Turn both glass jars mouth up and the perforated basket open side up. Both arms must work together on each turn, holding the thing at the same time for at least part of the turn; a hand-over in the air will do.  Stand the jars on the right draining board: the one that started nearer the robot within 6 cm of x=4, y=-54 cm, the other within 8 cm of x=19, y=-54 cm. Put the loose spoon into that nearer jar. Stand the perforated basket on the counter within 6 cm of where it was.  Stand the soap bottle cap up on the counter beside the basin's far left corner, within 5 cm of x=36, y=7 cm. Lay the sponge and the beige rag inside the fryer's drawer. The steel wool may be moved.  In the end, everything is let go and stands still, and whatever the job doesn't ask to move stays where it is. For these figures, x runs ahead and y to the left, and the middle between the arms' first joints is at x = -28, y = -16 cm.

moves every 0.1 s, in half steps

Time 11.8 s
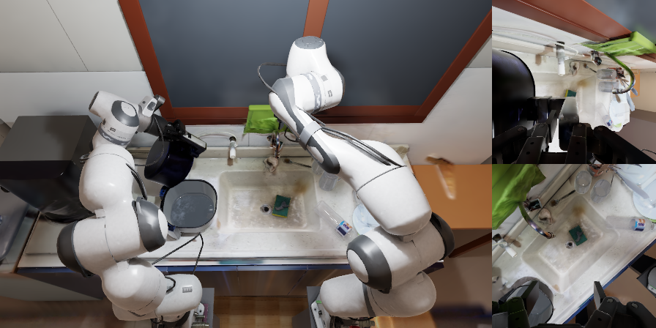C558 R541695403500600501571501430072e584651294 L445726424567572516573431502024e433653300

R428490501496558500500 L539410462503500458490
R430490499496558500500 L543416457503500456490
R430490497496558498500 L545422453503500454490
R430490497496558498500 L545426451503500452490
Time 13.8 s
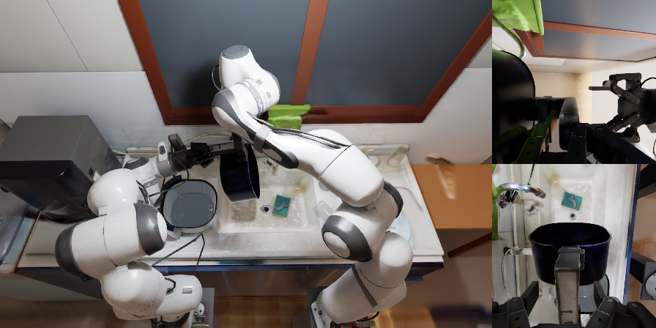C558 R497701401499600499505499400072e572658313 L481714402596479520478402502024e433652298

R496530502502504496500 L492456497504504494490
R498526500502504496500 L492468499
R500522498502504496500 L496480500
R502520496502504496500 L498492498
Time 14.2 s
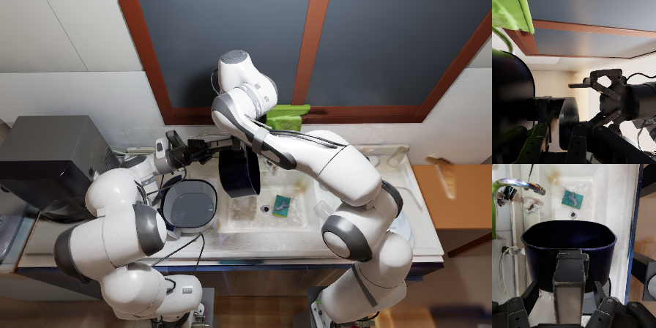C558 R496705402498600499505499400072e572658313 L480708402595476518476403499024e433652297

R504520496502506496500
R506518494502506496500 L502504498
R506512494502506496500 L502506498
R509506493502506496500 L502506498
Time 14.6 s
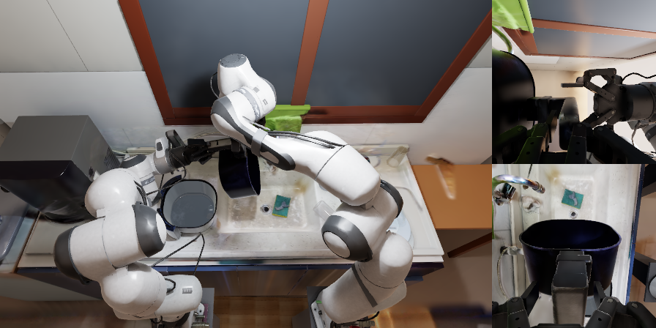C558 R495708402499600499505499400072e572658313 L480708402595476518475403500024e433652297

R509500493502506496500 L502506498
R509498493502506496500 L502506498
R508498495502504496460 L500506498
R508500495502504496460 L500506498
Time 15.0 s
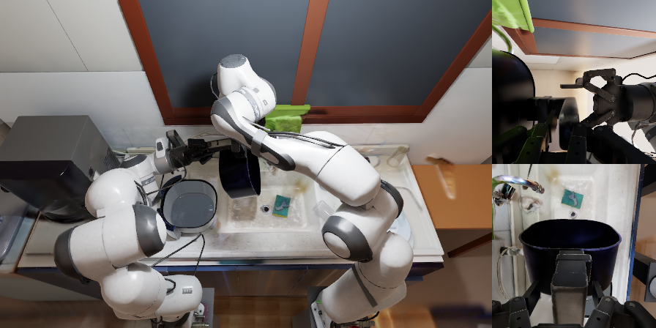C558 R495708401499600499504499400064e572658313 L480708401595476518475403500024e433652297

R508500495502504496460 L500506500
R506500496502504498460 L500506498
R504500498502502498460 L500504498
R502500502500500498461 L502504498
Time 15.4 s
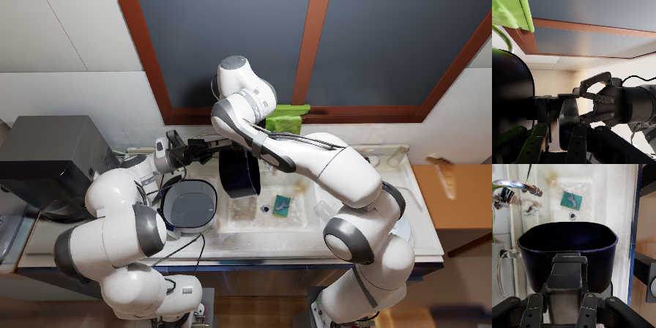C558 R496708400500600499502499400039e573658311 L480708401595476518476403500024e433652297

R502500502500500500461 L500504500
R500500502500500500461 L500504500
hold
hold
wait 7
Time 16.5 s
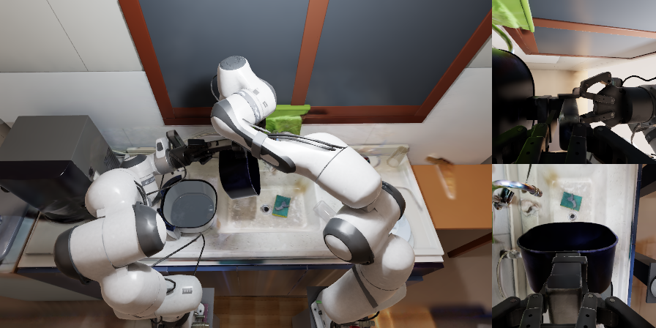C558 R496708400500600499502499400039e573658311 L480708401595476518476403500024e433652297

L500504500500500500532
L498504500500500500532
L498504500500500500532
R496496500 L498504500500500500523
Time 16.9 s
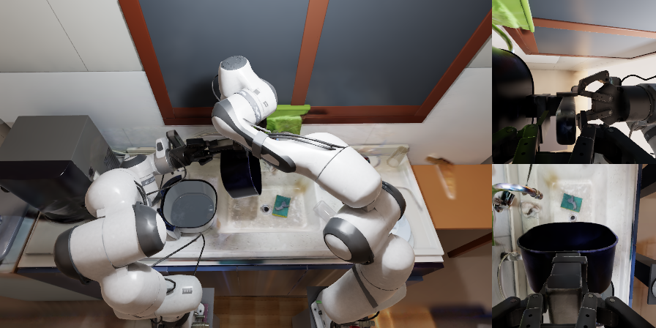C558 R498709401501600499502499400039e573658311 L480708401595476518476403500047e433652297

R492494497 L488506497502500500514
R490494497 L476508496504500502505
R490494497 L454514493508500503500
R492494497 L437516490510500503500
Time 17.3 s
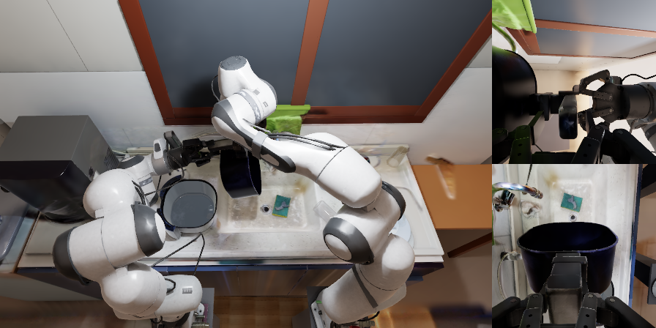C558 R497709401500600499502499400039e573658311 L477709400596477518477403499057e432652297

R494494498 L425518487512502501500
R496494500 L420520491514502501500
R498496500500476500490 L422522493514504501500
R500498500500454500490 L426524495516504503500
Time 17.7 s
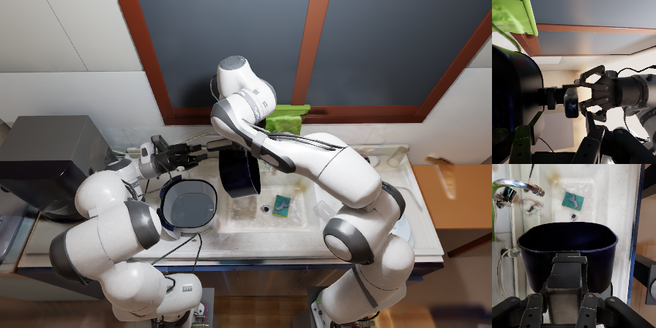C558 R496708401500600500504500400039e573658311 L467711397596478518478403495057e430652298

R500500500500414500490 L434526494520506505500
R504502502500384500490 L442526492524506506500
R506502502500364500490 L454528491530506508500
R508502505500356500490 L463528488534506508500
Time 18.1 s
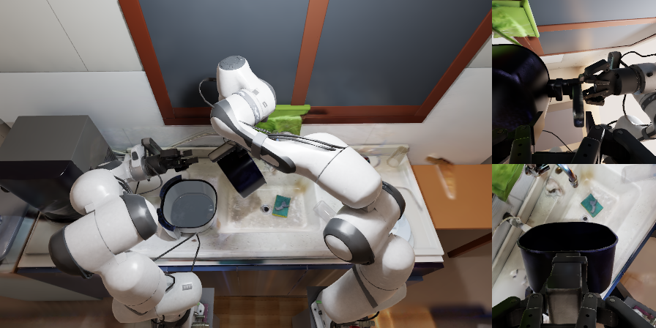C558 R496708401500600500560500420039e573658311 L458715395597480514483403483057e427654302

R506502504500352498490 L475530484541508511500
R506504502500350498490 L483532481547508513500
R506504502500348498490 L491534477551508515500
R508506505500348498490 L496534476553508516500
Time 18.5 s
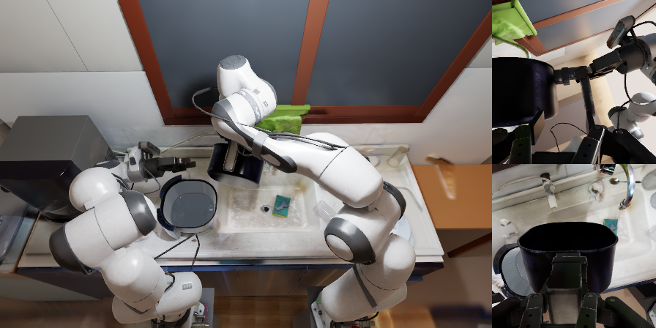C558 R495707401499600500599501485039e573657311 L456720391599486508490408462057e426655304

R510506505500348498490 L498532476555508516500
R510506505500348496490 L500534476555506516500
R510506505500348496490 L499536478555506518500
R508504505500346496490 L499538478555506518500
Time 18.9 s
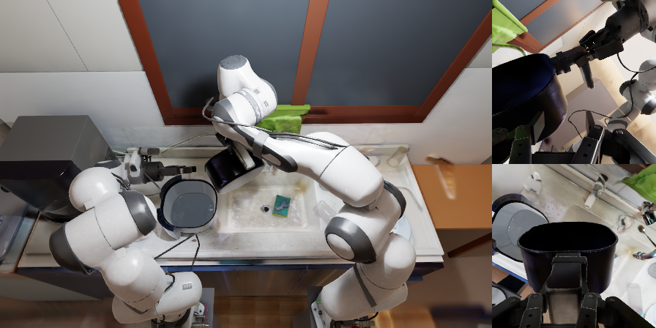C558 R494708401499600501586501551039e574658312 L456724386600491502494419442057e426655304

R508504505500346496490 L501538478557504520500
R510502505500348496490 L503536478557504520500
R510502505500370496490 L508534476557504522500
R512502505498392496490 L510532473557504522500
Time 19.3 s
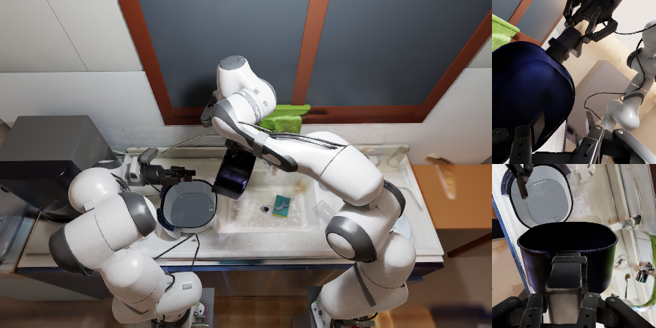C558 R493708401499600501527499596039e574658313 L456730383600500498498437422057e426654303

R510502505498432496490 L518532469557502522500
R510500503498462496490 L526532468555502520500
R510500503498482496490 L538532468553502520500
R512500501498490496490 L548532469553504520500
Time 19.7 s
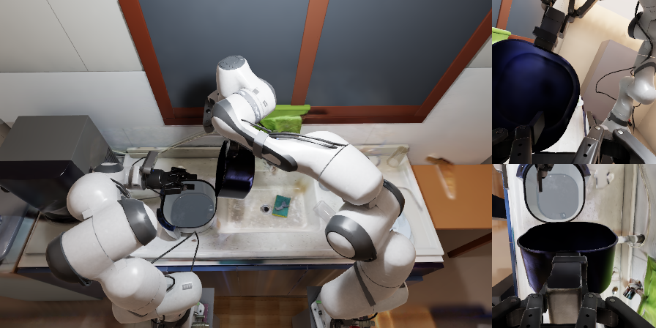C558 R493708401498600501500499600039e574658313 L457735379600509498502461408057e428653298

R512500501498494496490 L556530474549504519500
R514500501 L558526478543504517500
R512500501 L553522479535502514500
R506500502 L547518485529500512494
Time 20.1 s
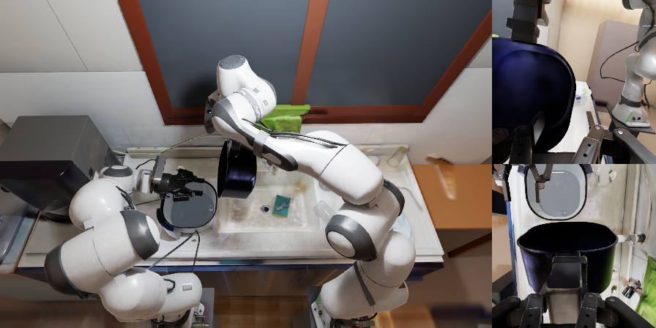C558 R494708401500600501497499600039e574658313 L465739376598518498501483401056e431651291

R502500500 L541512489523500510494
L534508494520498507500
L530506498518498505500
L530506502516496505500
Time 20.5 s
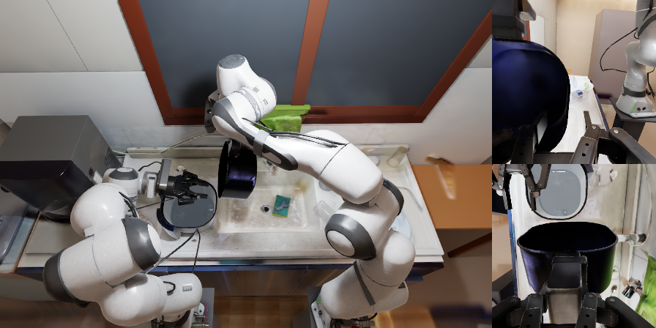C558 R494708401500600500497500600039e574658314 L468741374598522498500491400050e432651287

L530504504516496503500
L530504504516496503500
L526502506512496503500
L520500505508496501500
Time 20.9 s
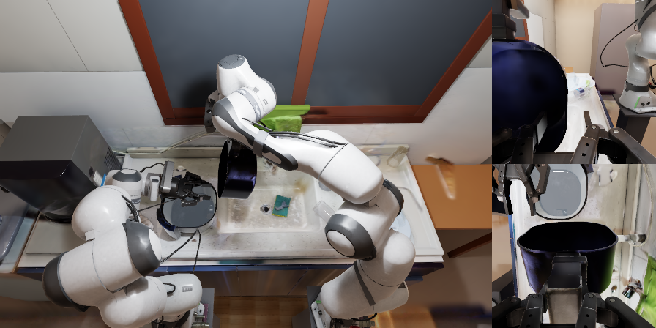C558 R494708401500600500497500600039e574658314 L471742373597524499500498400050e433650284

L516496507506496500500
L511496509504496500500
L511496511504496500500
L511498511
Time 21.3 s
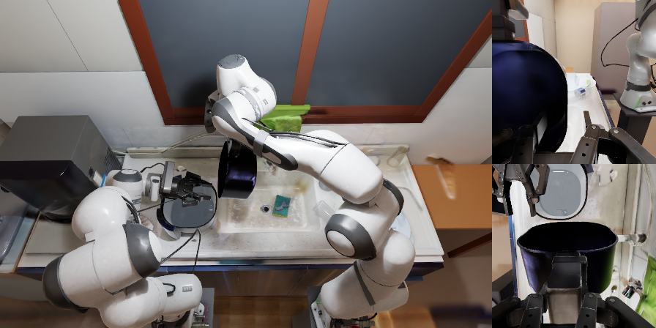C558 R494708401500600500497500600039e574658314 L471742373597524500500499400050e433650284

L512498507
L508498505
L504498502
hold
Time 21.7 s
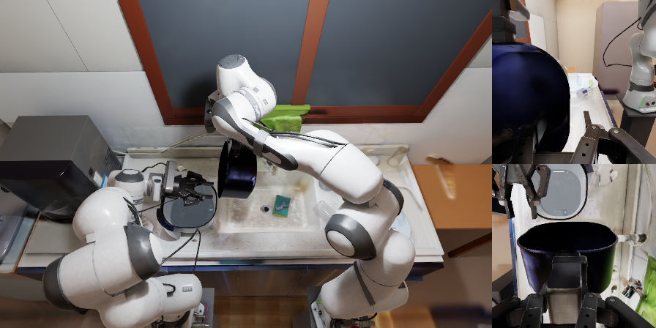C558 R494708401500600500497500600039e574658314 L473742374597524501501500400050e434650283

hold
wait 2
L512500497500500504500
L527496492502498506500
L545502493502498506500
